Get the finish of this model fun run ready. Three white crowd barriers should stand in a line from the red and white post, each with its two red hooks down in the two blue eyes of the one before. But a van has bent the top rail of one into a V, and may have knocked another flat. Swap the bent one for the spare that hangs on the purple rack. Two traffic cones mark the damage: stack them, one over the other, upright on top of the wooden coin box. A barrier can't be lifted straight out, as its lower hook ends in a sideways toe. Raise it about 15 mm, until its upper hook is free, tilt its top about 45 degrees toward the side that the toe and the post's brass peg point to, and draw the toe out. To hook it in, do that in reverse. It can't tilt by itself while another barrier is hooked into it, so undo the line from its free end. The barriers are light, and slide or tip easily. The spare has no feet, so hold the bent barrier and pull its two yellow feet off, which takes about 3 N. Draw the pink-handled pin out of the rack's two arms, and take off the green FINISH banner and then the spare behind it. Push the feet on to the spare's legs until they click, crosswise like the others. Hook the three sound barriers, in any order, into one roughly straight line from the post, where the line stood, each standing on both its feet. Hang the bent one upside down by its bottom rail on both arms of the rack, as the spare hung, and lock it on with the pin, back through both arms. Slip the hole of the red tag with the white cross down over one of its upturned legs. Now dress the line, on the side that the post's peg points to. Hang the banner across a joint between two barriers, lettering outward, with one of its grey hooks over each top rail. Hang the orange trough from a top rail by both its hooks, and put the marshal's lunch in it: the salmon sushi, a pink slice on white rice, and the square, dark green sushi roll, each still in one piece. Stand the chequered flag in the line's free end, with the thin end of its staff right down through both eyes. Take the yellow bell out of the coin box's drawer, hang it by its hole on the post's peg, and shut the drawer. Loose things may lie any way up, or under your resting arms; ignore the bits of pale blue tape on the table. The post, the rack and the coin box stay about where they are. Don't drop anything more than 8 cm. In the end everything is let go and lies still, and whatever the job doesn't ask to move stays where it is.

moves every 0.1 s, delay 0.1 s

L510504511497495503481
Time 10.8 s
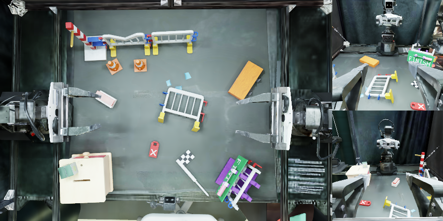C589 R538635248400501504496500400063 L456639254600495504504491401063

L521508522495491505481
L520505521494491504489
L519506523494489504500
L521509526494488506500
L520511524493489506500
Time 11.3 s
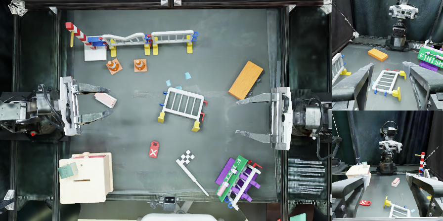C589 R538635248400501504496500400063 L462645261599504517517486402044

L518514525494488506500
L517517529495487507500
L514516526495488506500
L512518527495488507500
L511520527496488508500
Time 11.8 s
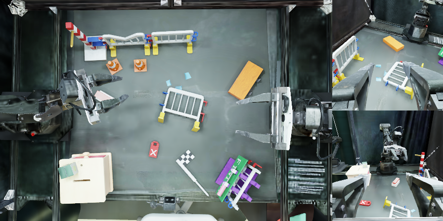C589 R538635248400501504496500400063 L468655272593519532536482408044

L509518524497489507500
L507520523497489508500
L505522524496488509500
L504519521496489507500
L502521521496489508500
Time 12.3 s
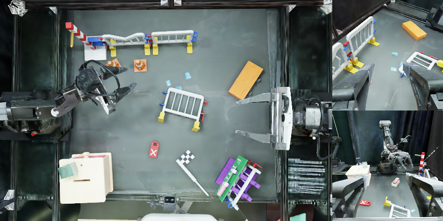C589 R538635248400501504496500400063 L470668281582536546553485416044

L501524521497489509500
L500520519497490508500
L498521517497490508500
L497521515497491508500
L498519514497492507500
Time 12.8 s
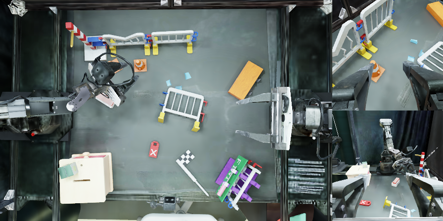C589 R538635248400501504496500400063 L468681288567551554567492426044

L500510510498494504500
L500507508498495503500
L500506507499495503500
L500506507499496503500
L501503506499497502500
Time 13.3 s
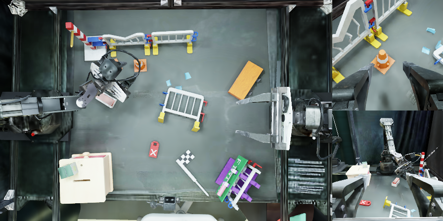C589 R538635248400501504496500400063 L465690291556560558573497432044

L501501505499497501500
L501500505499497500500
L502500505500497500500
L503498505
L504495504
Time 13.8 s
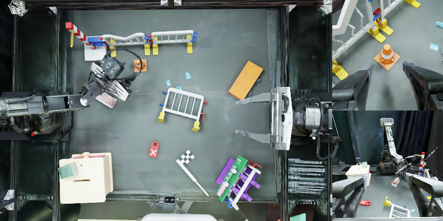C589 R538635248400501504496500400063 L464693292550563559576500435044

L505492503
L504493501500500498500
L502495500500500499500
L503494500
L504493500
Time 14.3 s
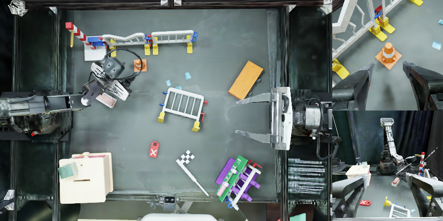C589 R538635248400501504496500400063 L463694292549564559576501435044

L504493501
L504492501
L504492501
L505492501501501497500
L505492501
L504493500
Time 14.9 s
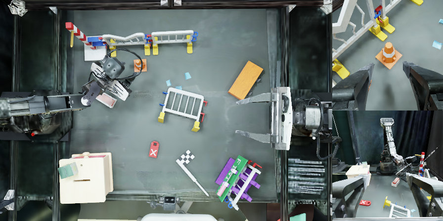C589 R538635248400501504496500400063 L463694292549564559576501435044

L503494501
L503494501
L503494500
L503493500
L503494500
L503494500
L503494500
L503494500
L503494500
L503494500
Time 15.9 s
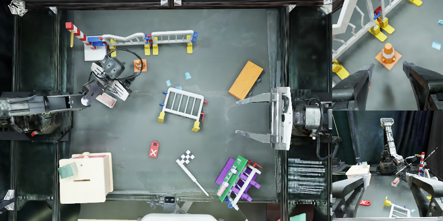C589 R538635248400501504496500400063 L463694292550564559576501435044

L502496501
L502497500
L501498501
L501498501
L501498501
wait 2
L508504508
L516510515
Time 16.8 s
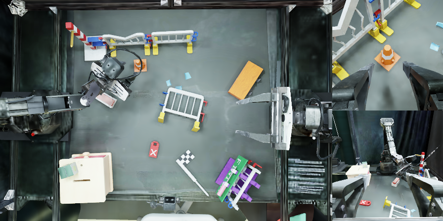C589 R538635248400501504496500400063 L464693292551563559576500435044

L517514519
L515515518
L512513515
L509511512
L507505507
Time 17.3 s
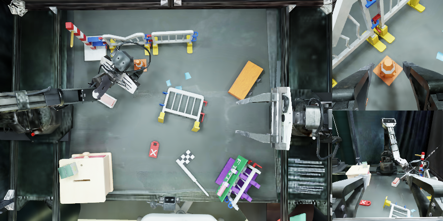C589 R538635248400501504496500400063 L470699299551563559576499435044

L503502504
L501501501500500500460
L499502499500500500460
L502483498501500499471
L505464496501501498482
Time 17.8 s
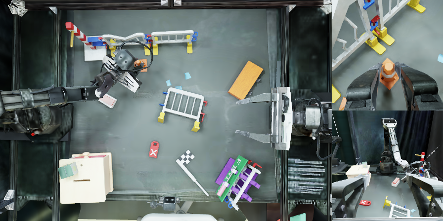C589 R538635248400501504496500400063 L471699300551563559576500435018

L515455480502504496482
L524458464502506494482
L524468456502507495490
L520475458502507496490
L516478462502506496490
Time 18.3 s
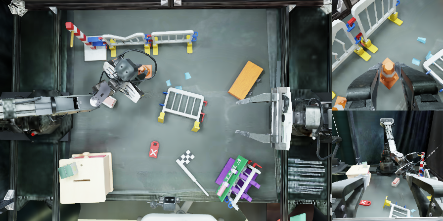C589 R538635248400501504496500400063 L477685289558559557571499429018

L511484474502504497490
L509484473502504498490
L509483468501505498490
L510481461501507497490
L508485470501505497490
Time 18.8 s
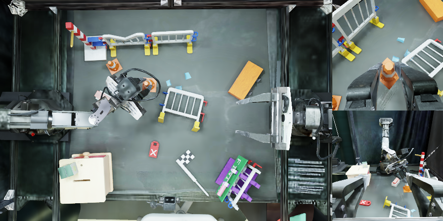C589 R538635248400501504496500400063 L482678275563556554566499425018

L505485471501505498490
L503485467500505499490
L503482460500506498490
L504485468500505498490
L500486470500505499490
